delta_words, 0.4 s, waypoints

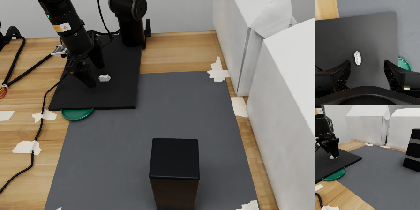R -188 395 440, 17 98 -7, -14 -5 -99, 65. Camera 447, -5 77 64, 100 7 0

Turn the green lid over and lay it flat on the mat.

R left 35 down 3 near 59 tipnear 6 cw 15 tipright 26 open 35
